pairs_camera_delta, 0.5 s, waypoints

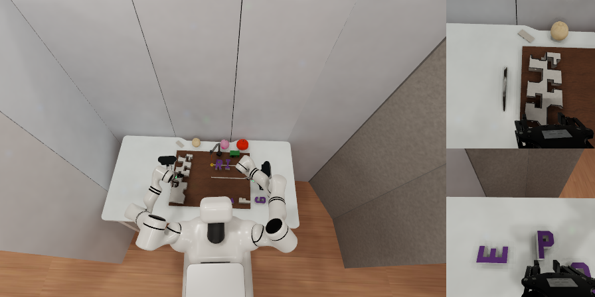R 256 230 1452, 45 44 78, -3 88 -48, 31. L -287 169 1434, -2 14 99, 100 -3 3, 61. Camera 1452, 1 -48 -88

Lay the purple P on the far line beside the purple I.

R: position x=+24 y=+24 z=+38 rotation rx=+0.0 ry=+0.6 rz=+0.8 grip=-1 | L: position x=+0 y=+0 z=+0 rotation rx=+0.0 ry=+0.0 rz=+0.1 grip=+1
